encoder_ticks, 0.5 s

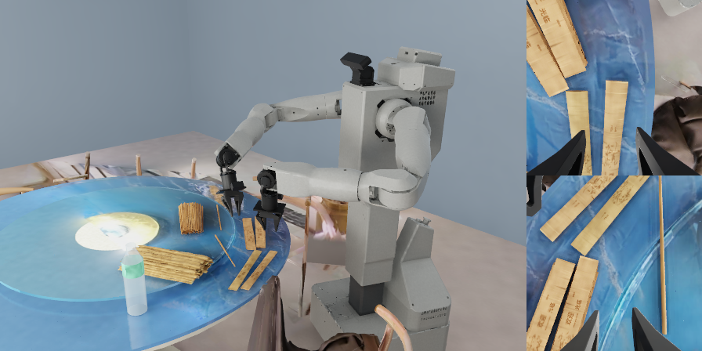R joints -82 -21 93 73 -40 -36 53, 657 119 136, -4 50 -87, 100 6 -1, 26. L joints 66 56 -74 -100 -6 6 86, 555 227 112, -8 -11 -99, -81 59 0, 40. Torso joints -413. Base. Camera 1069 1728 891, -29 -89 -34, -95 31 0
1115,1809,3110,2882,1590,1640,2647,26,2793,2686,1202,909,1977,2118,3029,40,-413,0,0,2048

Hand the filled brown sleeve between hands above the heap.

1115,1809,3110,2882,1590,1640,2647,25,2793,2686,1202,908,1977,2118,3029,40,-413,25,0,2048
